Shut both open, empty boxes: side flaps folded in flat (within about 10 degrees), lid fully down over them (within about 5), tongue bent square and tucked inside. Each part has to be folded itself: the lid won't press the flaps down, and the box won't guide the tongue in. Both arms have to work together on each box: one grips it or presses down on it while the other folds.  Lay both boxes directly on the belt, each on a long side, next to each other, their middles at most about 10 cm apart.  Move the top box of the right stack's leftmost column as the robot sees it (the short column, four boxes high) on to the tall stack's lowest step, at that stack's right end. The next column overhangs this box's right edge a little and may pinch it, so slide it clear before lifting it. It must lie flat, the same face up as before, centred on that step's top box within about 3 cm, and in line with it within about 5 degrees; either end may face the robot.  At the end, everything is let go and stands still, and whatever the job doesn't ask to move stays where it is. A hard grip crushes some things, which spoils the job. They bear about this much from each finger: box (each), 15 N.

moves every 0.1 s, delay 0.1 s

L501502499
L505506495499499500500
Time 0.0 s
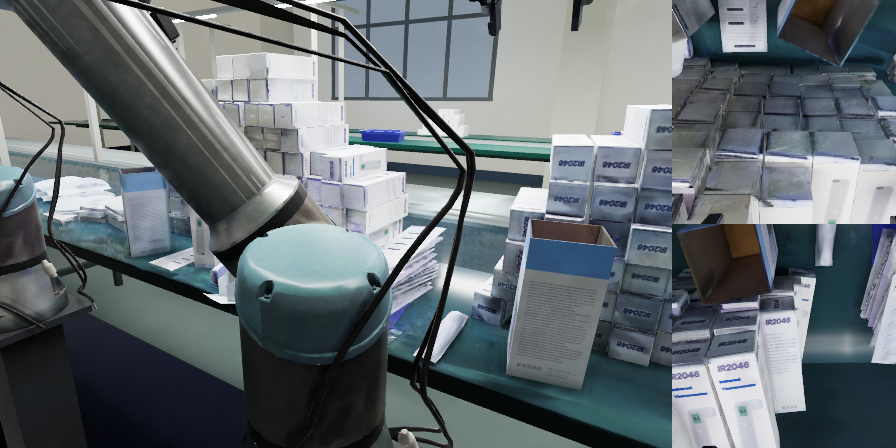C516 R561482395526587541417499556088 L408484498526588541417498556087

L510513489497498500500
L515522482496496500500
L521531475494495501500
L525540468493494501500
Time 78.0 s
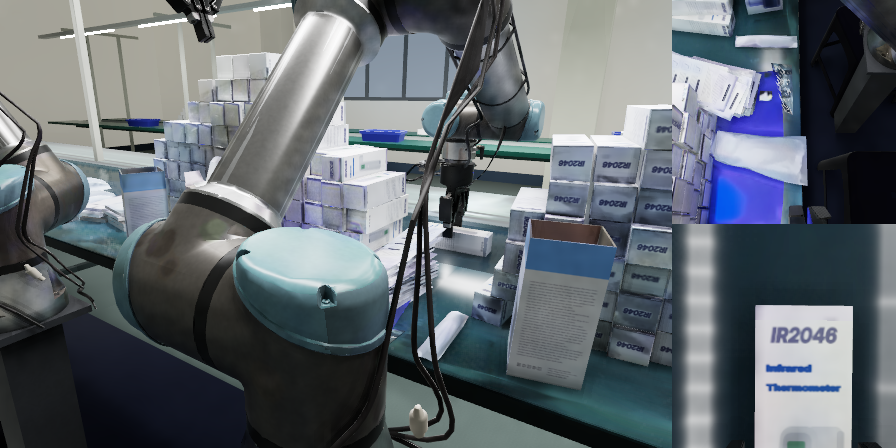C516 R569579497500600499556500583063 L448477434528594481444500417005

R500436501505501506500
R500431501508502509500
R500429501510502511500
R500445501508502509500
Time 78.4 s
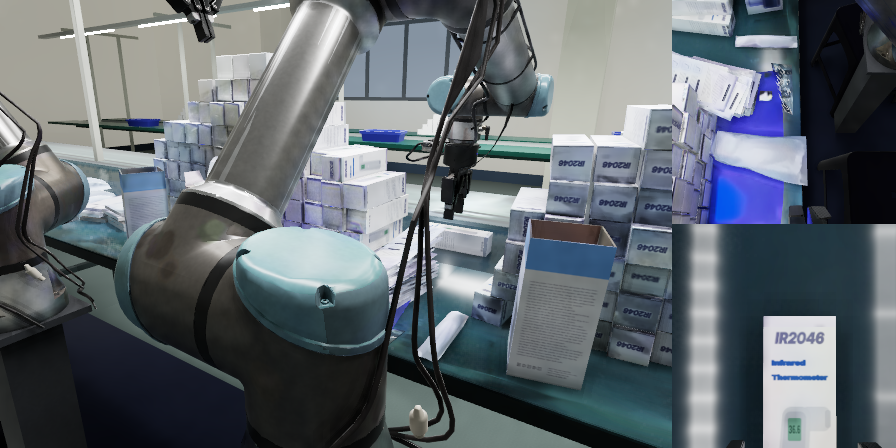C516 R569566497496600503556500583063 L448477434528594481444500417005

R500461500506501507500
R500476500504501504500
R501486500
R501492500
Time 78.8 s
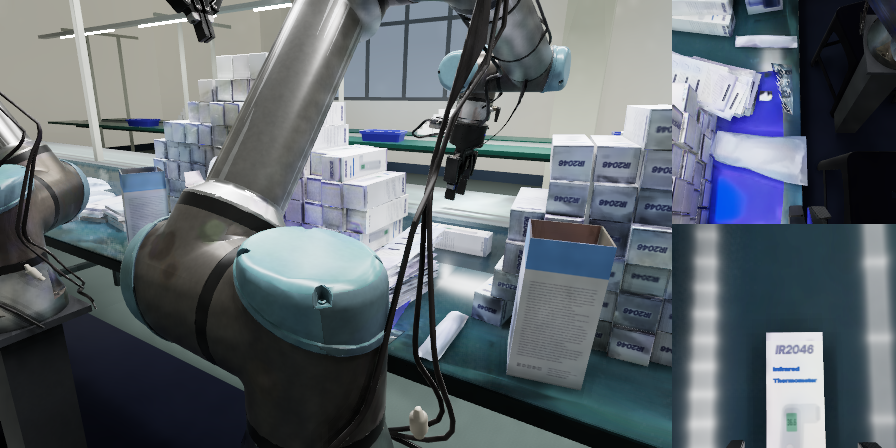C516 R569556497489599508557499582063 L448477434528594481444500417005

R501494500
R501496500
R501498500
hold
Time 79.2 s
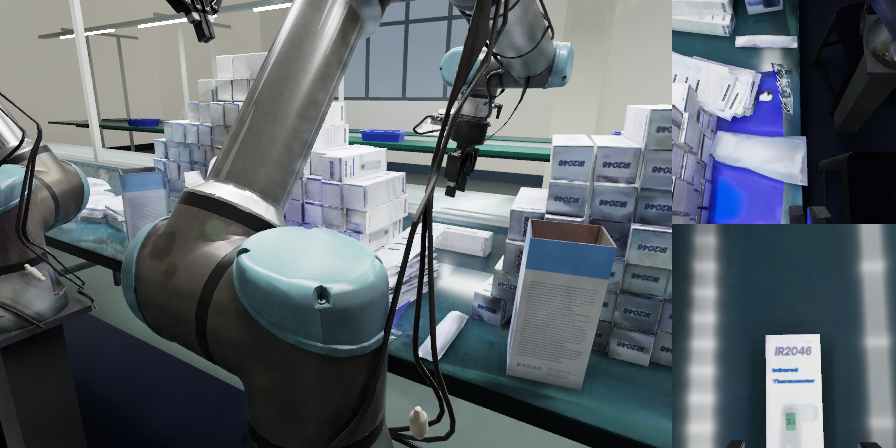C516 R569554497489599510558499582063 L448477434528594481444500417005

hold
R497498499
R488489496501500501500
R474475491503501502500
R456459484505502504500
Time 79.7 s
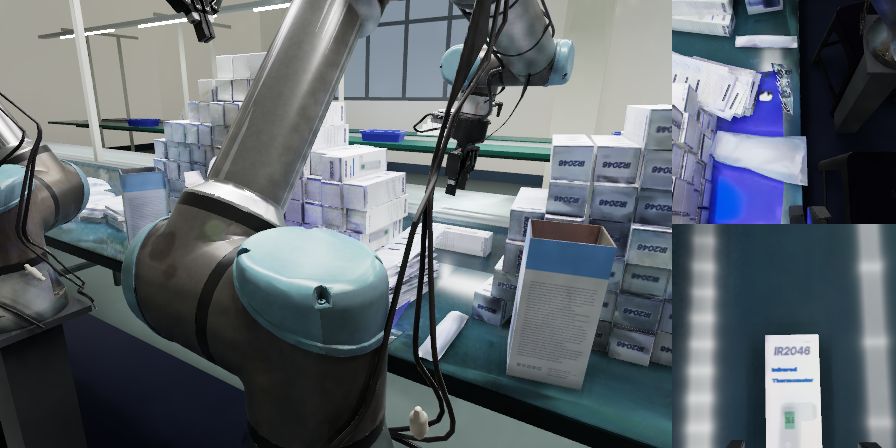C516 R569553497489599510558498582063 L448477434528594481444500417005

R436443476507503506500
R418430466509503508500
R401420454511504510500
R419438461508503508500
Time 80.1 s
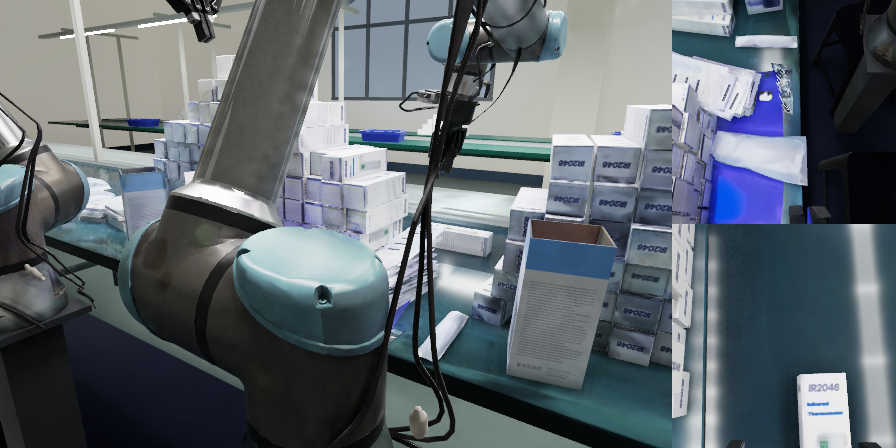C516 R555540492485598516560496580063 L448477434528594481444500417005

R408436452509503510500
R397436442510503511500
R415451451508502509500
R401449439510502511500
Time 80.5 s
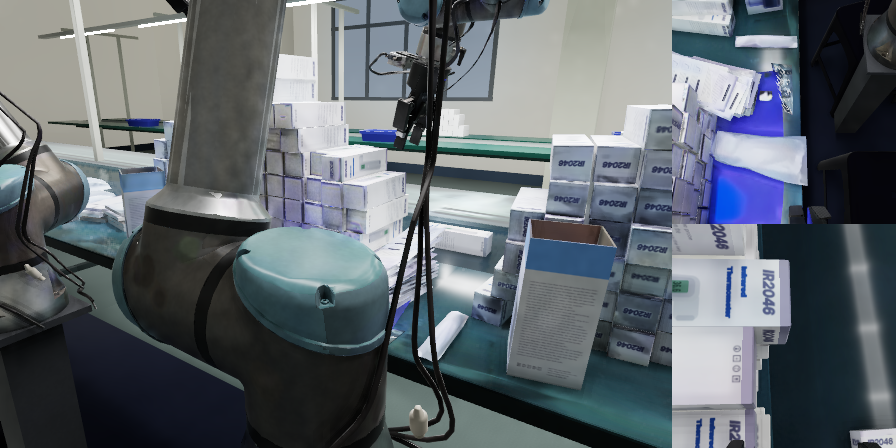C516 R533523481478594525562494578063 L448477434528594481444500417005

R390452428510502512500
R411463440508502510500
R399466429509502512500
R393472420510502513500
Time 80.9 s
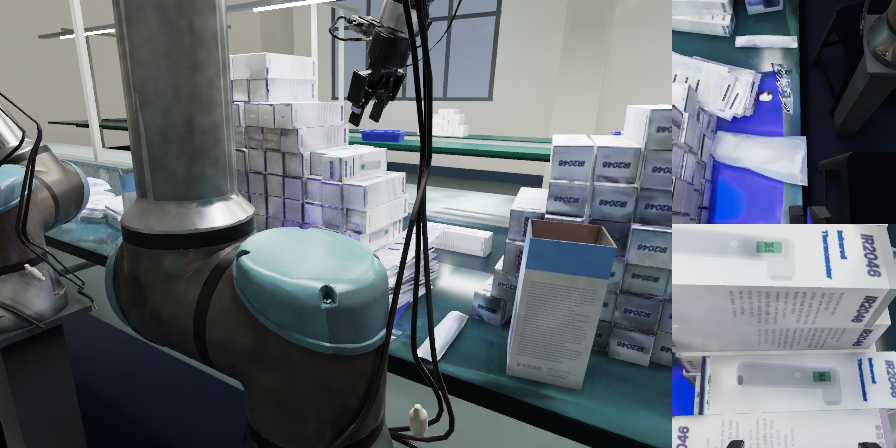C516 R510511466471590533564493576063 L448477434528594481444500417005

R414481435508501511500
R406486426509501512500
R403494421509501513500
R398501414509500515500
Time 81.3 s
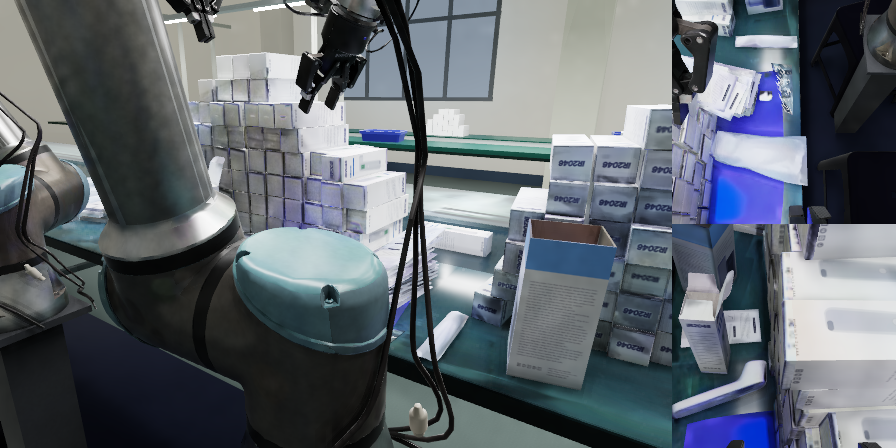C516 R487505449463584540566493575063 L448477434528594481444500417005

R420504432507500512500
R423510433507500512500
R429515436506499512500
R432519438506499512500
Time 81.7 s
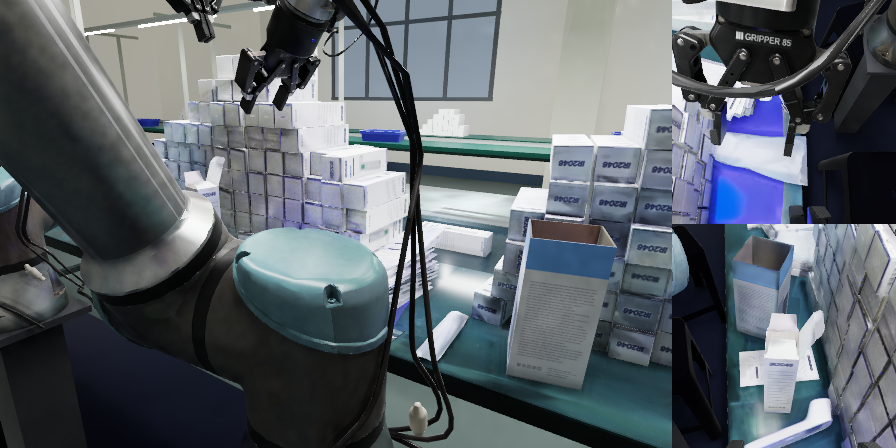C516 R466504431454576546567495574063 L448477434528594481444500417005

R438521443505499511500
R448521452504499510500
R462517465503499507500
R475513477502499505500
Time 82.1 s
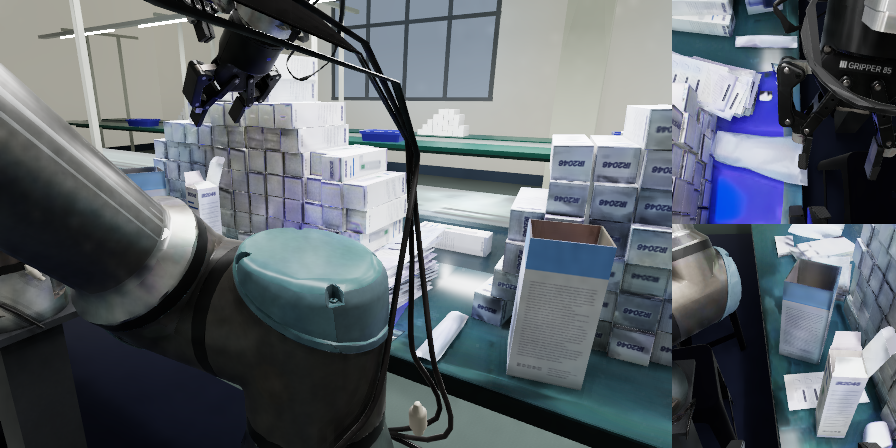C516 R451508418448569549566497575063 L448477434528594481444500417005

R486508487501499503500
R493505493
R496504496
R498503498
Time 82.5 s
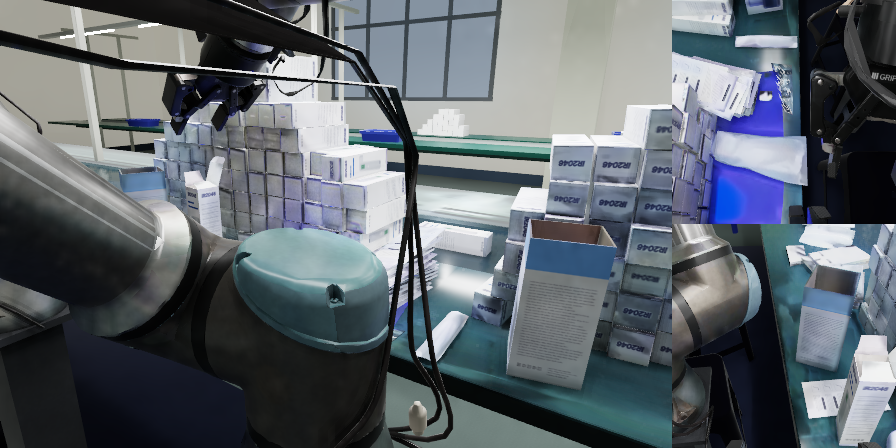C516 R446510414445567550566498575063 L448477434528594481444500417005

R499502499
hold
hold
R501501502
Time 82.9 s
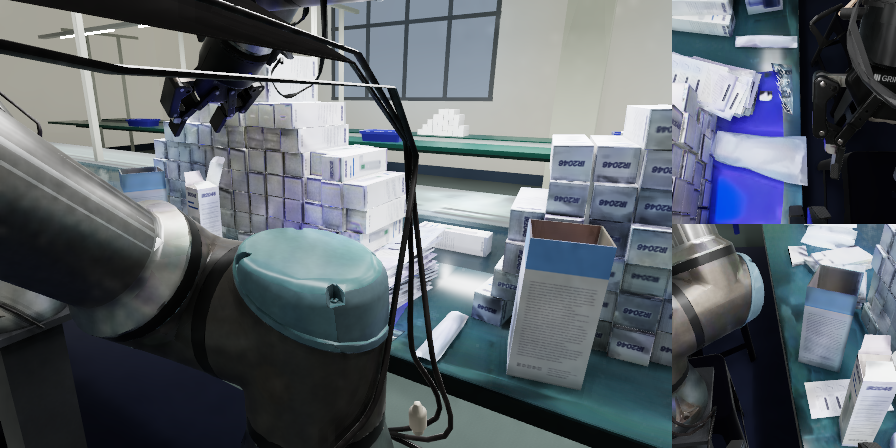C516 R446511413445567550566498575063 L448477434528594481444500417005

R502502506
R504503513500501501500
R506505521
R508508529501501501500
R509511537502501502500
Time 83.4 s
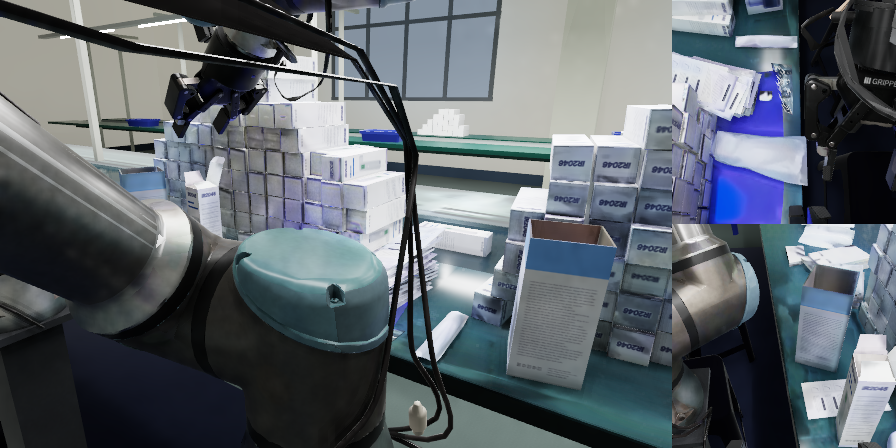C516 R446512416445567550566499575063 L448477434528594481444500417005

R510515544503501502500
R510519549503501503500
R510524552503501503500
R508529554503501503500
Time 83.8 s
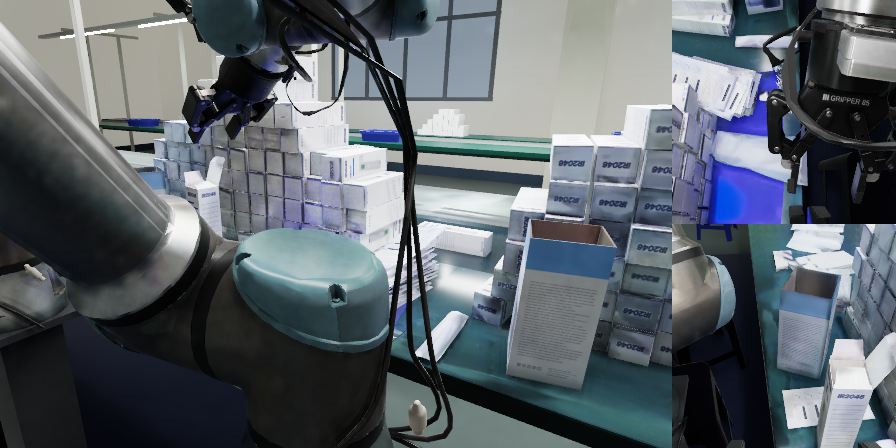C516 R449515426444565552567498574063 L448477434528594481444500417005

R506534554504501504500
R503538553504501504500
R500543550504501504500
R497546546504501504500
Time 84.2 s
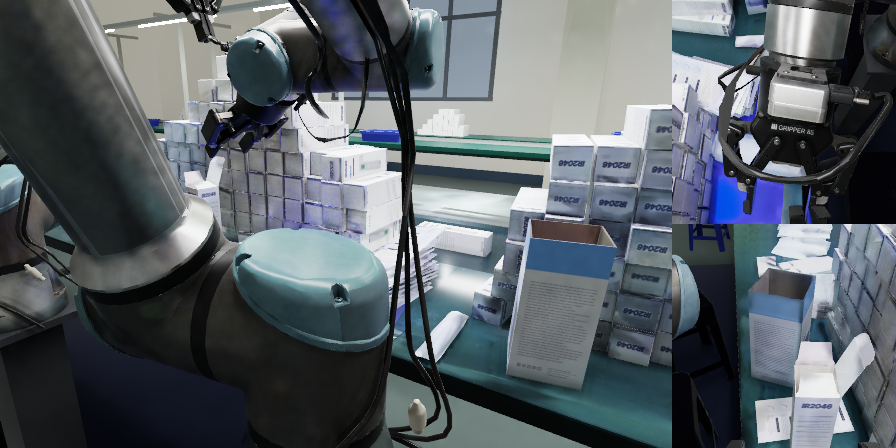C516 R451523439443561554568498574063 L448477434528594481444500417005

R494549541504501505500
R491550535504501505500
R489550529504501505500
R487549523503500505500
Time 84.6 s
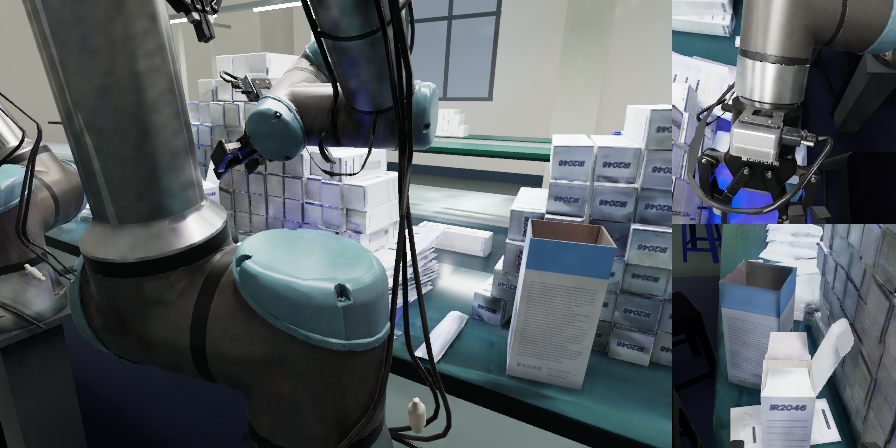C516 R450534449441557557568498573063 L448477434528594481444500417005

R486547517503500504500
R485545512503500504500
R485541508503500504500
R485536504502500504500
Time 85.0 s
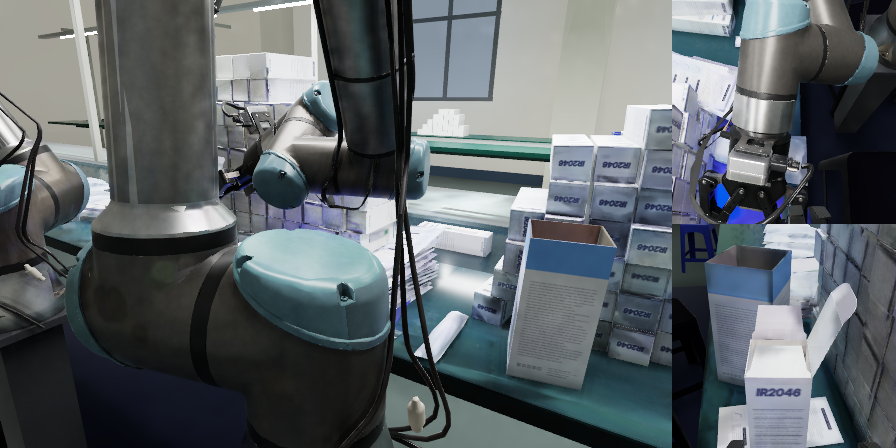C516 R447546454439554558569499573063 L448477434528594481444500417005

R487531502502500503500
R489524500
R492517500
R494511500
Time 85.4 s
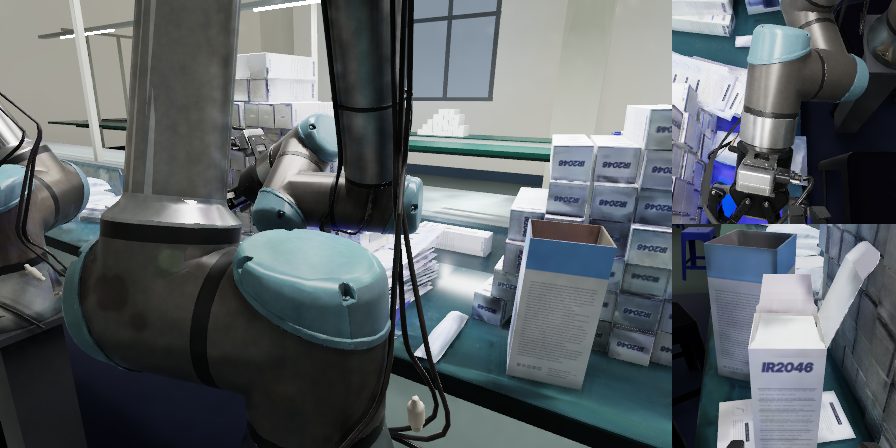C516 R444554455437551559569500573063 L448477434528594481444500417005

R497506500
R498503500
hold
hold
